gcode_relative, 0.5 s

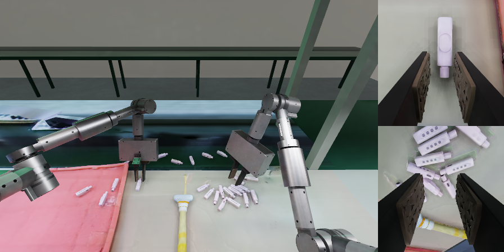R 515 -165 97, -13 23 -97, -87 -49 1, 27. L 581 206 23, -42 0 -91, 1 100 0, 20. Base. Camera 78 1 615, 83 0 -55, 1 -100 0

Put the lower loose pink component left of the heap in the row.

T2 G91 G1 X-0.4 Y-1.0 Z23.0 A-0.1 B-0.5 C-0.2 S29.4
